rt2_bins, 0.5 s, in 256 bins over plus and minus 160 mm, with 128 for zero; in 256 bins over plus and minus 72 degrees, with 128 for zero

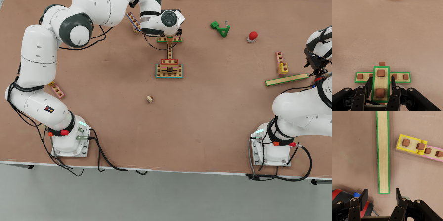R 368 -762 79, 0 0 -100, 97 25 0, 59. L 580 22 84, 49 0 -87, 4 -100 2, 41. Camera -307 -3 1138, 36 2 -93, 5 -100 -1

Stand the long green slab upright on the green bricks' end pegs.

0 128 128 128 128 128 128 85 128 128 128 128 128 128 96
